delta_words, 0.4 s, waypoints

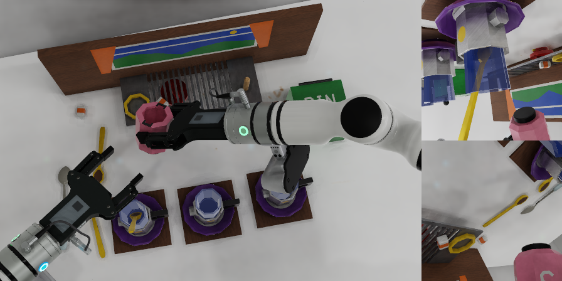R -83 759 254, -84 52 16, -42 -43 -80, 52. L -134 753 185, 64 20 74, -74 -10 67, 53. Camera 929, 0 96 29, 100 0 0

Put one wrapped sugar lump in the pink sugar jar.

R left 10 down 30 away 8 tipaway 22 ccw 9 tipright 6 close 41 L left 32 down 19 away 30 tipaway 7 cw 20 tipleft 31 close 17
